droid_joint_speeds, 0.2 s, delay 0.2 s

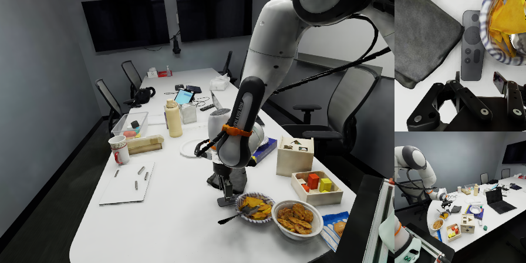R joints 6 36 1 -129 -3 166 -45, 513 72 51, -1 0 -100, -80 61 0, 64. Camera 109 562 630, 66 -62 -43, -72 -69 -10

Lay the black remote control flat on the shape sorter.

[0.04, -0.01, -0.03, 0.00, 0.00, 0.15, 0.04, 0.27]
